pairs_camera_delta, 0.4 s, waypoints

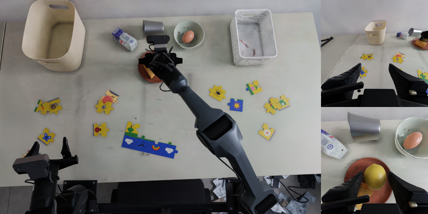R 0 -196 847, -1 -30 95, 100 -1 1, 67. L -343 117 650, -22 -73 64, 97 -14 17, 79. Camera 834, 0 -21 -98

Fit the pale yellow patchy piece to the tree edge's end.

R: position x=+4 y=+1 z=-44 rotation rx=-0.2 ry=+0.5 rz=-0.2 grip=+1 | L: position x=-39 y=+0 z=+14 rotation rx=-18.3 ry=-8.4 rz=+1.3 grip=-1
